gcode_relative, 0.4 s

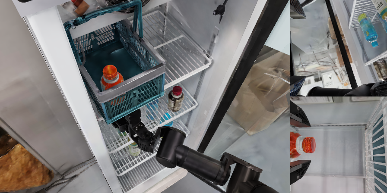R 689 -69 398, 99 15 0, 15 -99 0, 68. L 284 -34 230, 17 -94 -29, -26 -33 91, 106. Camera 162 74 1177, 47 -29 -83, -53 -85 0

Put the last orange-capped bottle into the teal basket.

T1 G91 G1 X22.6 Y2.8 Z1.2 A0.1 B0.0 C-0.1 S68.7
